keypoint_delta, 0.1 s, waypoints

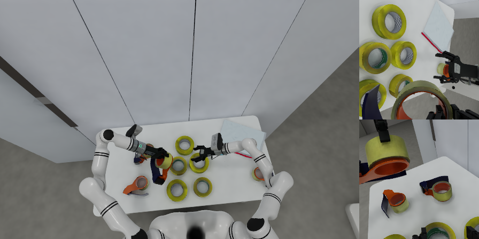R 68 1151 347, -80 60 3, 21 24 95, 61. L -89 1028 300, 74 67 -9, 67 -71 20, 12. Camera 1397, -1 90 45, 100 2 0

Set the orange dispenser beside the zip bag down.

R521537434575587527537511540 L561552520429564547440537544
